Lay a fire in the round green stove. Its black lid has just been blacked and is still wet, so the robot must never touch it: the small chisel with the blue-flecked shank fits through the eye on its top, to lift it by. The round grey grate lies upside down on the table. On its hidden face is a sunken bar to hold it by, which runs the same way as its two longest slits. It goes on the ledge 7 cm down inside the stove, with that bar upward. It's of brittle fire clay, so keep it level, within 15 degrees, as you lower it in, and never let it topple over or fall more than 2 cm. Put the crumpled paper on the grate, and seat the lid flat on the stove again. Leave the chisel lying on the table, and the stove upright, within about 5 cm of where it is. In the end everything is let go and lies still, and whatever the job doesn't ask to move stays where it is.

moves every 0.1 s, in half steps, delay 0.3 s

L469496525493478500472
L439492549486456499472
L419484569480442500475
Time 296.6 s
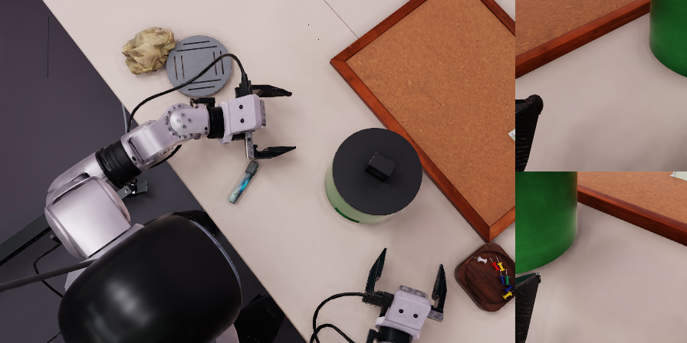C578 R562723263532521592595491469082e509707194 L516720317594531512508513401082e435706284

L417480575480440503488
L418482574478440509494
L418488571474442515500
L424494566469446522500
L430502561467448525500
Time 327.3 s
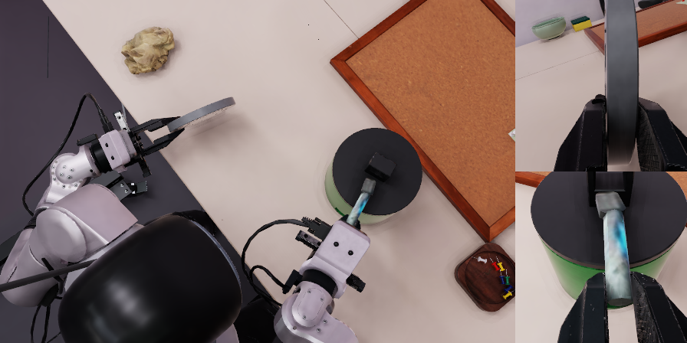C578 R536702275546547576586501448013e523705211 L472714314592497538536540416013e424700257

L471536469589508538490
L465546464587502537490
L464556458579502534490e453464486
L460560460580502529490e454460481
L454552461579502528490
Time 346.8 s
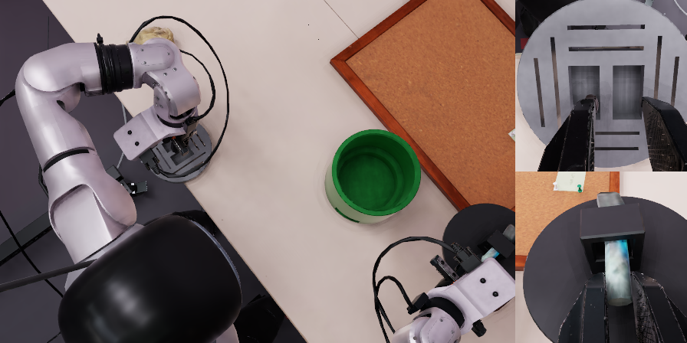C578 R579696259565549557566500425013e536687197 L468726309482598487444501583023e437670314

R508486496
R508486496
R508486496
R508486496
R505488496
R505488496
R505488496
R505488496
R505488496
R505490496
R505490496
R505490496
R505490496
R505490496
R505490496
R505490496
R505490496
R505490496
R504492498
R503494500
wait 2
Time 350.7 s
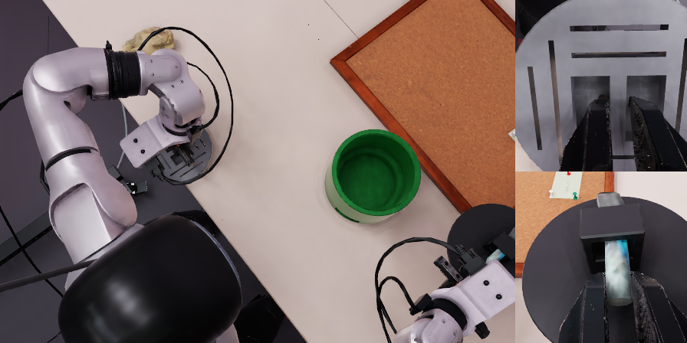C578 R580694259567547557565500424013e536687197 L469732308482598488444500583008e439672314

L502502497500500500493
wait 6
L500494497
L498488499
L501474498
L503460500
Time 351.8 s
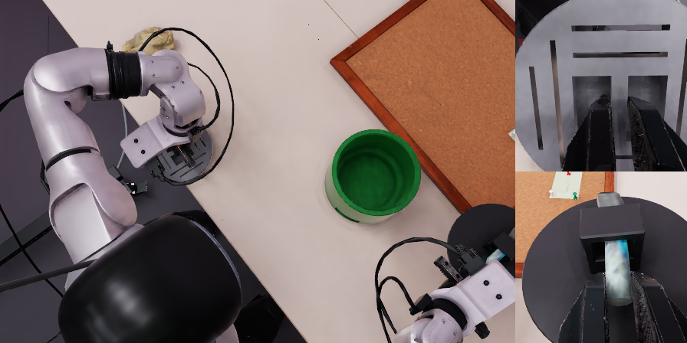C578 R580694259567547557565500424013e536687197 L469732308482598488445500583008e439671315

L530448490496480499493
L557442480494462498493
L576444474491448498493
L577448473490442503493e540480513
L577454477490438503493e543478512
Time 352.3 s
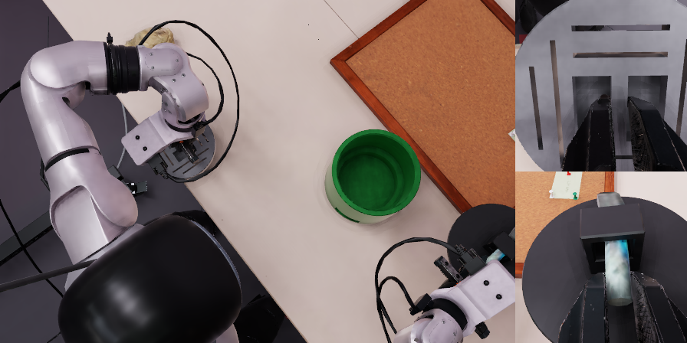C578 R580694259567547557565500424013e536687197 L474723307485598487437501577008e441668316

L570458482491438506493
L567466483491438506493
L573462489493436502493
L576462494494436501493
L579464494494436501493e552474501
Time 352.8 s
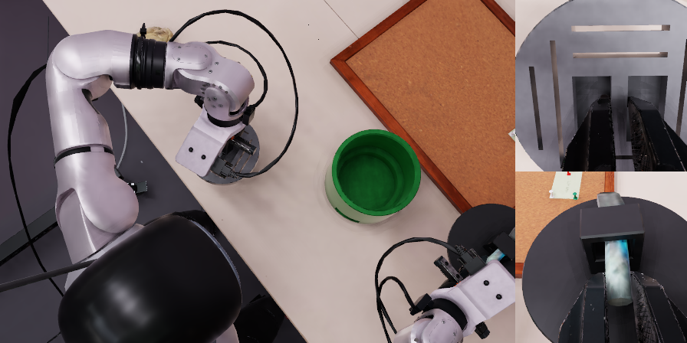C578 R580694259567547557565500424013e536687197 L490714303490597478413503549008e450664318

L584466495494436501493e557470497
L582472493494436501493
L583480492492436501493
L589474494494436498493
L596474494495434496493
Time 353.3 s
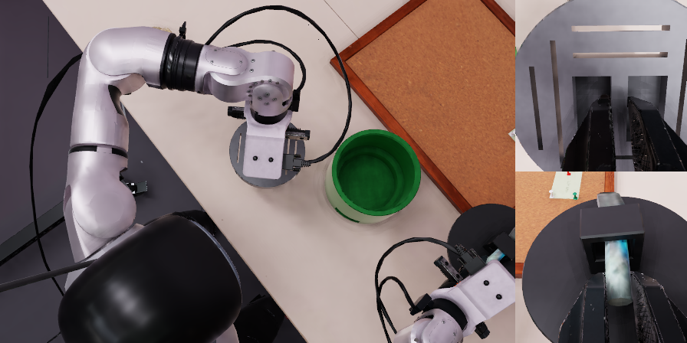C578 R580694259567547557565500424013e536687197 L509707299500596472400501501008e463661317

L599474494495434496493e575476469
L605478493495434496493e580476459
L605482493497434498493
L598486492497442498493
L590482499498446496493
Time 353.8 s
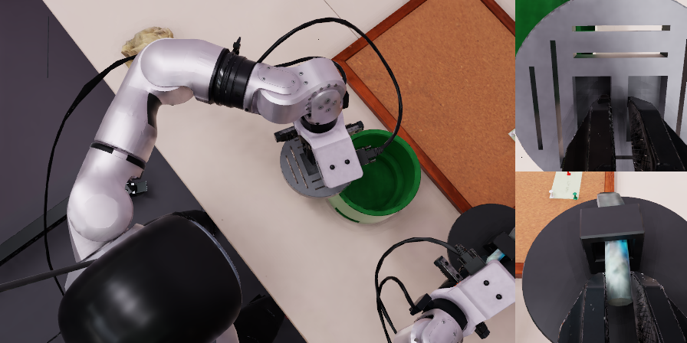C578 R580694259567547557565500424013e536687197 L527704296511595471408499461008e478660313

L568482506499458494493
L551482508499468494493
L530480510500482493493
L517482510502492494493
L511482508502498494493
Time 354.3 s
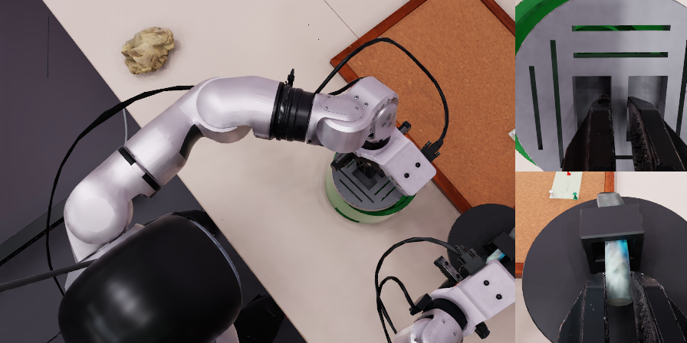C578 R580694259567547557565500424013e536687197 L545704292520595475429496430008e493659301

L511482506502498494493
L510482503503500492493
L510482503503502492493
L509482504504500495493
L508484503504500495493
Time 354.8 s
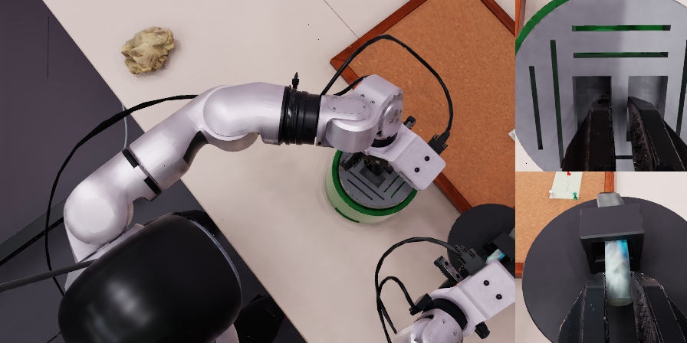C578 R580694259567547557565500424013e536687197 L547704293521595475432496427008e495659299

L509484504504500495493
L508484503504500495493
L509484504504500495493
L508484503502502494493
L508484503502502494493
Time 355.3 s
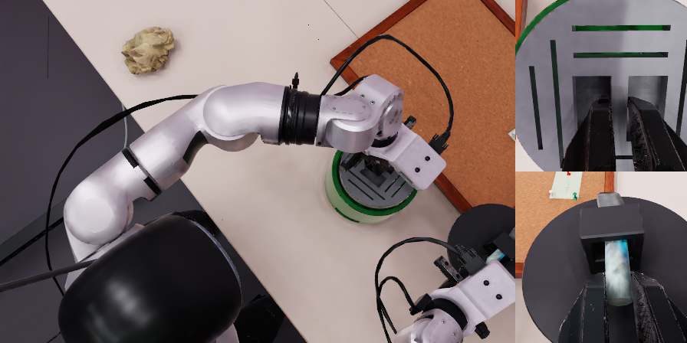C578 R580694259567547557565500424013e536687197 L547704292522594475432496427008e495659299

L508484503504502495493
L508484503504500495493
L508484503504500495493
L508484503504500495493
L509484504504500495493
L509484504502502494493
L509484504502502494493
L508484503504502495493
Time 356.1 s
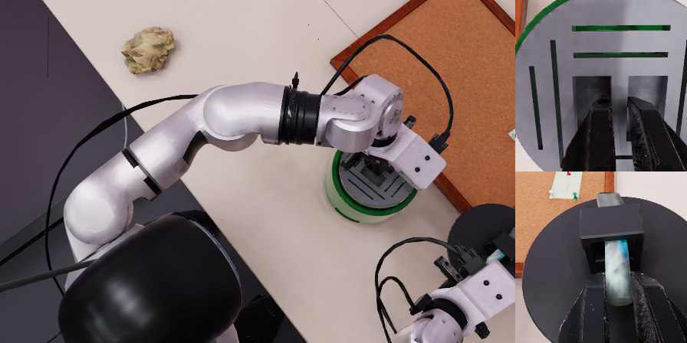C578 R580694259567547557565500424013e536687197 L547704292522594475432496427008e495659299

L506484505504500495493
L506484505504500495493
L508484503504500495493
L509484504504500495493
L509484504504500495493
L509490502504500495493
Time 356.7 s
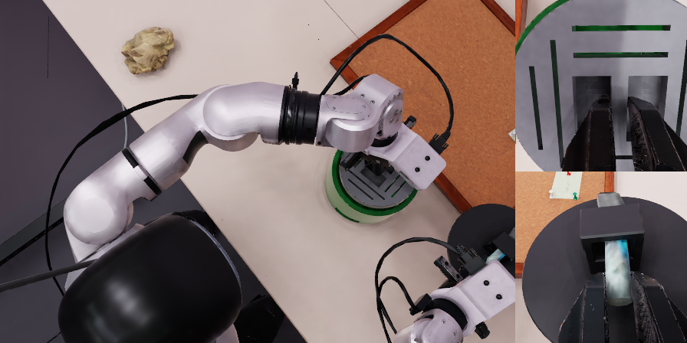C578 R580694259567547557565500424013e536687197 L547703292522594475432496427008e495659299

L509496502504500495493
L509496502504500495493
L509498502502500494493
L510500500502502494493
L510496500
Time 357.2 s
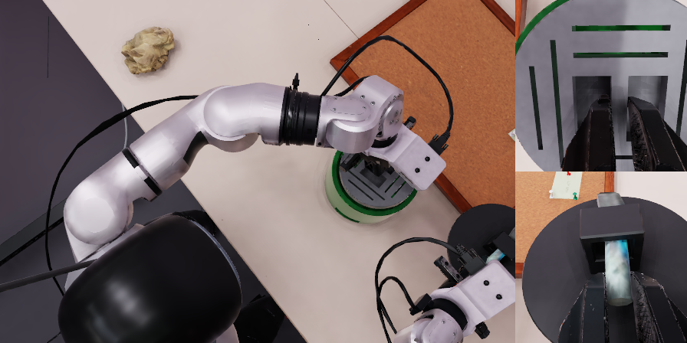C578 R580694259567547557565500424013e536687197 L547704292521595476432496426008e495659299

L510488503502502494493
L509486502502500494493
L509486502
L508486503
L508486503
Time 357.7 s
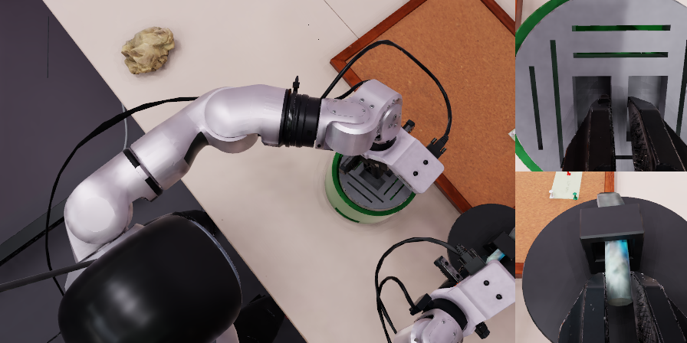C578 R580694259567547557565500424013e536687197 L547706292522594475432497427008e495660299

L508486503
L508488503
L508488503
L509486504
L508486503
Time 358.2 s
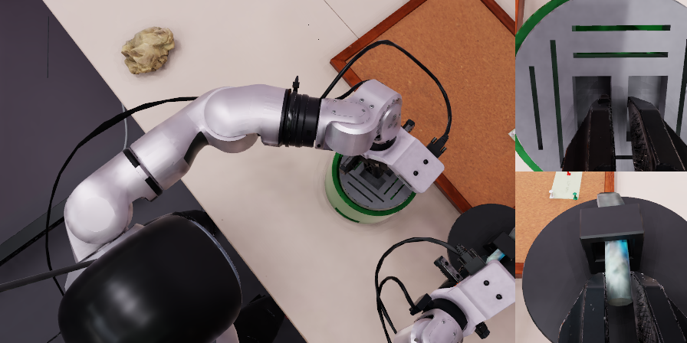C578 R580694259567547557565500424013e536687197 L547706292523594476432497426008e495660299

L508486503
L508486503
L508486503
L508486503
L508486503
L508486503
L509486504
L508488503
L508488503
L507488500
L506488502
L506488502
L508488503
L508488503
L506488502
L509484502
L510482503504502495493
L510482503504502495493
L509486502504502495493
L506496502
L505502504
L504504505
L504504505
L502504507
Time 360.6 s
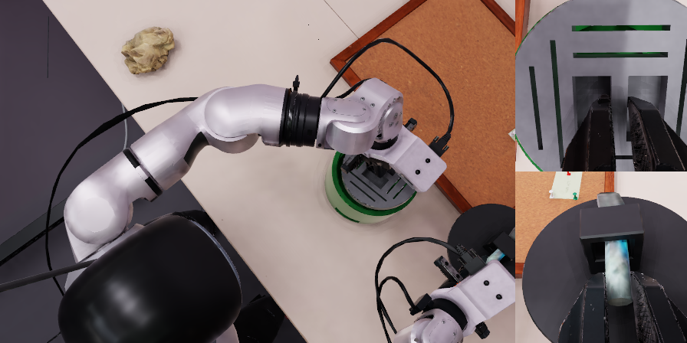C578 R580694259567547557565500424013e536687197 L548706292523594476432498427008e495660299

L501502506
L501502506
L502504504
L505504504501500498493
L505506504503500500493
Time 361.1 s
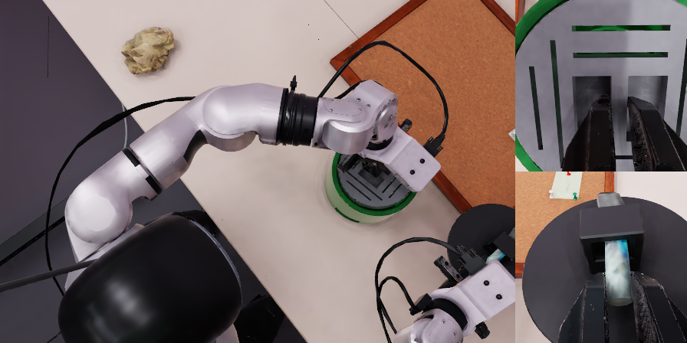C578 R580694259567547557565500424013e536687197 L547708293523594476432498427008e494662300

L504508505
L505508504504502501493
L505508504506502502493
L504510505508500503493
L505506504507502500493
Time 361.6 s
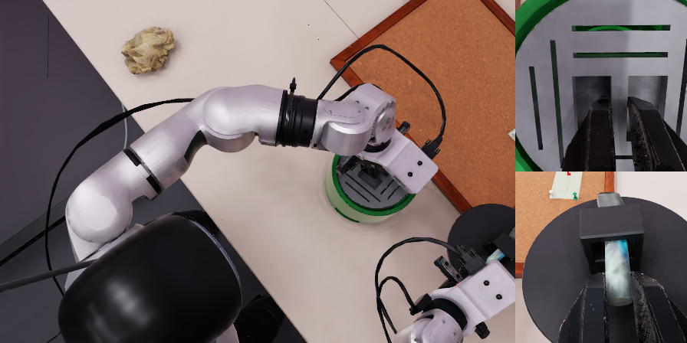C578 R580694259567547557565500424013e536687197 L547711293523594476432498427008e494663299

L505508504507502500493
L505510504506502502493
L505510504506500502493
L504510505506500502493
L504510505506502502493
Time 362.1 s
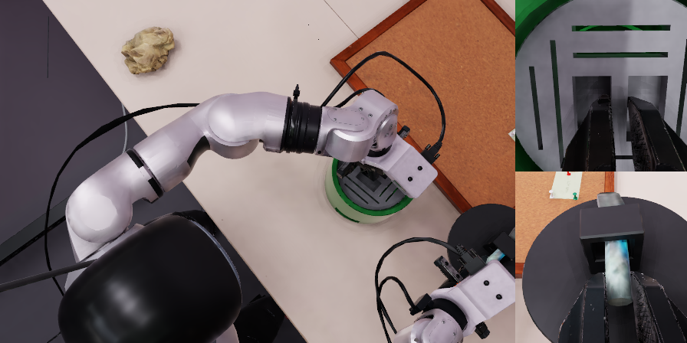C578 R580694259567547557565500424013e536687197 L547714293520596479432499427008e495665298

L505510504507502500493
L504510505508502503493
L505510504508502503493
L504508505506502502493
L504508505507502500493
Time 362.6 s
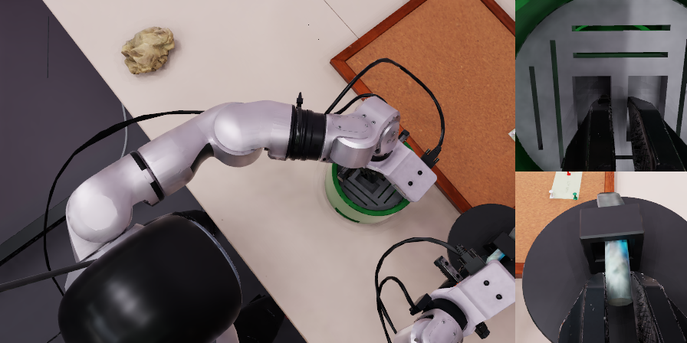C578 R580694259567547557565500424013e536687197 L547718293518597481432498427008e497666295

L505510504509502502493
L504510505509502502493
L502510507506502502493
L503510502
L504510505
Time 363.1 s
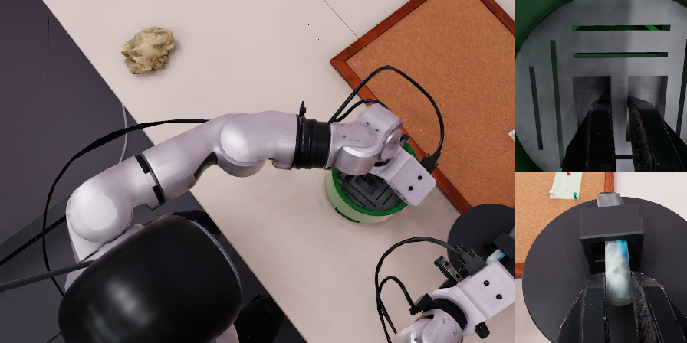C578 R580694259567547557565500424013e536687197 L547720293516597484432499426008e498667292

L504508505
L504510505
L502510504
L504504505
L503500502
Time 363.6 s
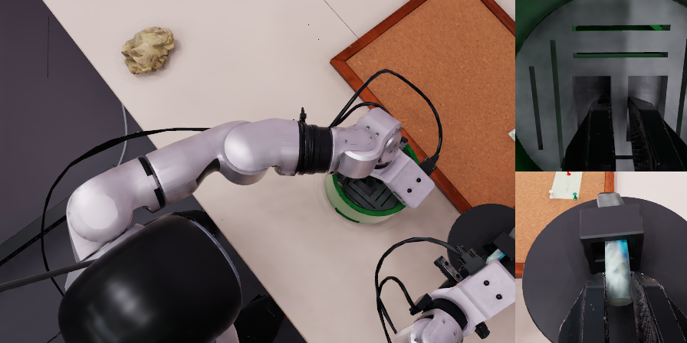C578 R580694259567547557565500424013e536687197 L547724293515598484432498427008e499669290

L502500504
hold
L502500504
L502500504
hold
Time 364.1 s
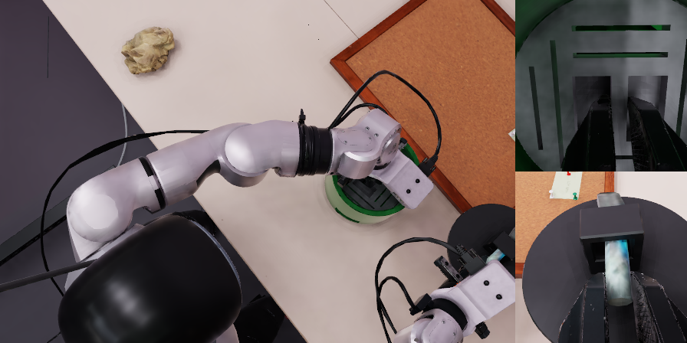C578 R580694259567547557565500424013e536687197 L547724293515598484432498427008e499669290

L500498503503502500514
L500496503504502501512
L502496504506502499509
L502496507
L502488507
L502484507
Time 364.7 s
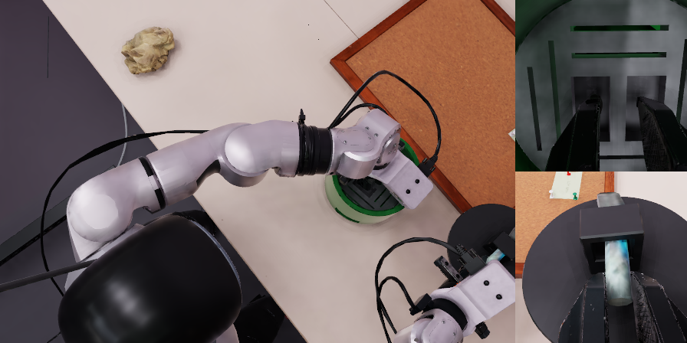C578 R580694259567547557565500424013e536687197 L547725292514598484432498427019e499669290

L502468507
L505454504502500497500
L505424504495500494500
L503402500490500490500
L488400509488496486516
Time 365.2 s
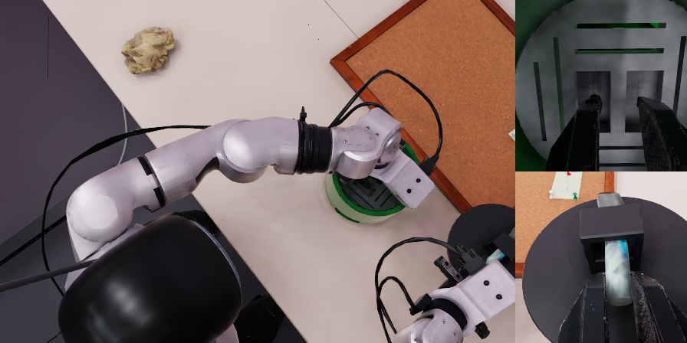C578 R580694259567547557565500424013e536687197 L547721294515598486432500427019e498667293

L473412517487492488516
L445452541492482491540
L429486559496476495534
L414508569500470497535
L414510569501470496519
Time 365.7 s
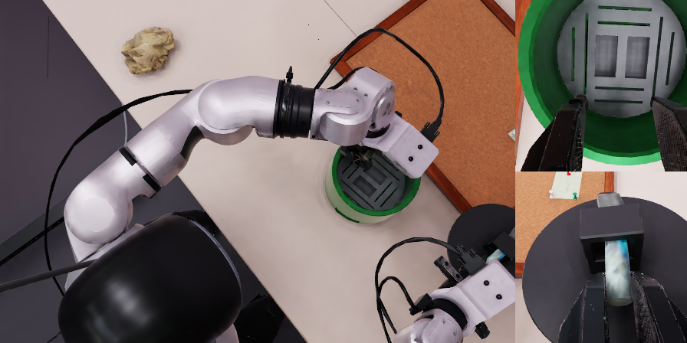C578 R580694259567547557565500424013e536687197 L544704299523595480437499422040e491660302

L411508566502466497509
L411506566502464497500
L410504565502460497500
L408504567502456497500
L406502563502454497500
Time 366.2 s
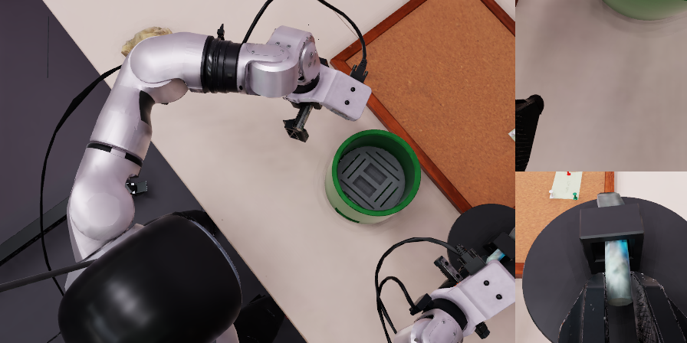C578 R580694259567547557565500424013e536687197 L519708318526596488464498407081e469663316

L406500563504452495500
L404498563502448494500
L405494561503444492500
L402492562503440492500
L404490563504438491500
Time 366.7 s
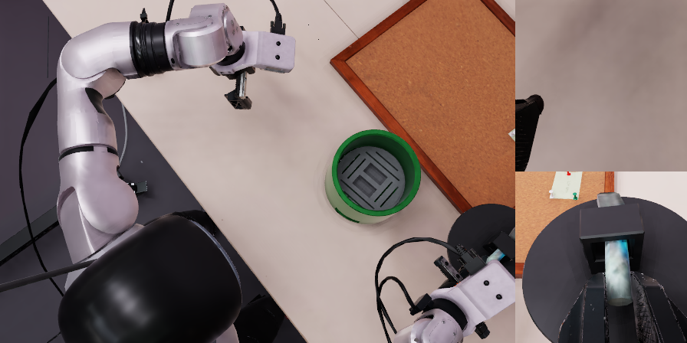C578 R580694259567547557565500424013e536687197 L494713333525597499502498400081e448664317

L402486565507436488500
L404484566509434484500
L422478562513440482500
L442470562516446482500e469480477
L462470551515460483500e481488486
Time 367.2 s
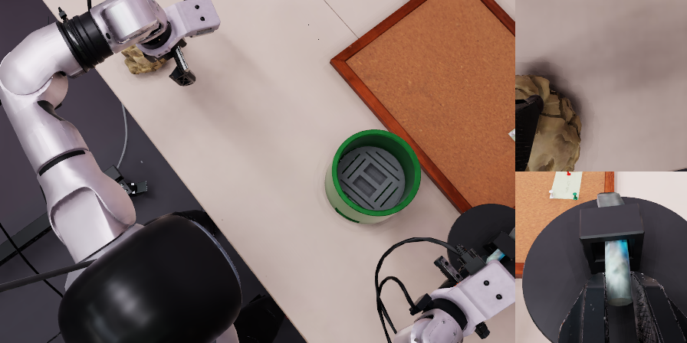C578 R580694259567547557565500424013e536687197 L465717343520598510549498413081e433662312

L472476541512470487500
L491480528510484490500
L494488518505492496500
L496492509
L495496506
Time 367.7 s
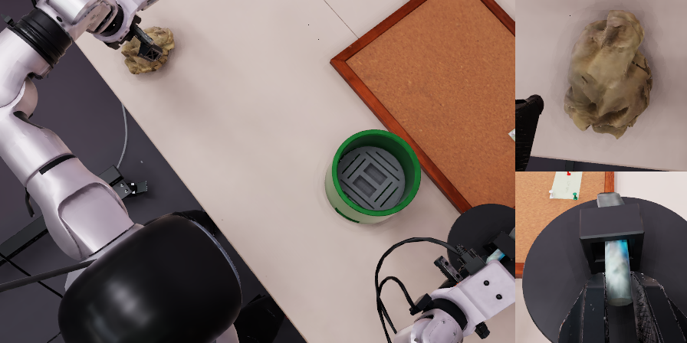C578 R580694259567547557565500424013e536687197 L455715351523595522572498431081e426660308

L496496505
L496496505
L496496505
L498494506
L498494506
L498496506
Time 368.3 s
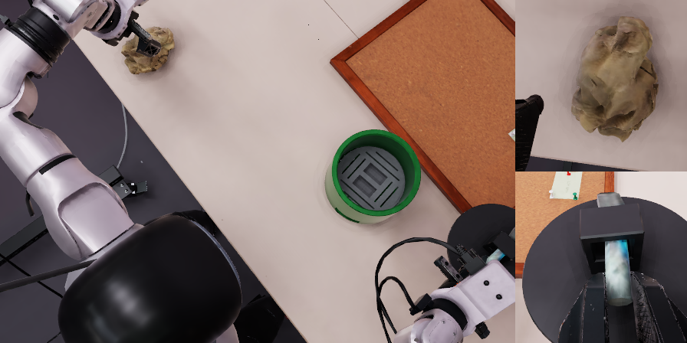C578 R580694259567547557565500424013e536687197 L455714352523595523573499432081e426660308

L498496506
L498496506
L498494506
L498494506
L498494506
L498494506
